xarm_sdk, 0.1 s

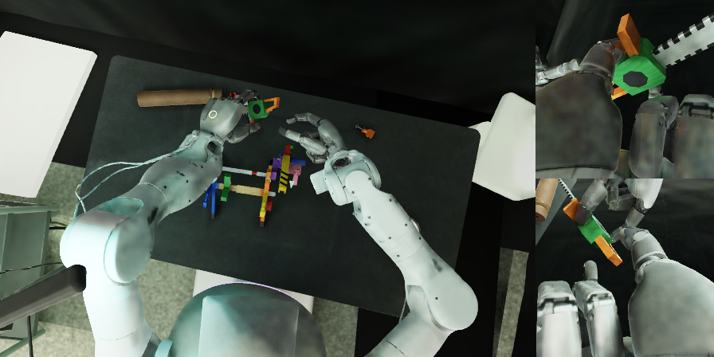R 552 -7 273, 8 96 -27, -58 27 77, 43, tips -53 -70 200, -49 -122 200, -27 -79 96, -7 -82 91, 12 -87 82. L 591 76 229, 35 -52 -78, 93 32 20, 41, tips -54 70 196, -54 124 197, -26 78 96, -7 82 92, 11 86 82. Camera 381 10 1287, 4 1 -100, 16 -99 0
right.set_servo_cartesian([552.4, -7.1, 273.3, 109.6, 35.3, -173.2])
right.set_gripper_position(385)
right.move_thumb(-53.0, -70.0, 200.4)
right.move_index(-49.5, -122.1, 200.4)
right.move_middle(-27.1, -78.7, 95.9)
right.move_ring(-6.7, -81.7, 91.3)
right.move_little(12.3, -87.0, 82.1)
left.set_servo_cartesian([590.6, 75.7, 228.9, 165.5, 36.1, 100.2])
left.set_gripper_position(364)
left.move_thumb(-53.5, 70.2, 196.0)
left.move_index(-53.7, 123.6, 196.9)
left.move_middle(-26.4, 78.4, 96.4)
left.move_ring(-7.0, 81.7, 91.6)
left.move_little(11.3, 86.2, 82.2)

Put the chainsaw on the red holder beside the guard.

right.set_servo_cartesian([558.0, 3.9, 269.3, 111.2, 33.8, -175.7])
right.set_gripper_position(408)
right.move_thumb(-52.9, -70.4, 200.4)
right.move_index(-49.3, -121.6, 200.3)
right.move_middle(-27.1, -78.7, 96.0)
right.move_ring(-6.6, -81.6, 91.4)
left.set_servo_cartesian([590.5, 75.7, 228.9, 165.5, 36.1, 100.1])
left.set_gripper_position(0)
left.move_index(-53.6, 123.4, 196.8)
left.move_middle(-26.3, 78.3, 96.5)
left.move_ring(-7.0, 81.6, 91.8)
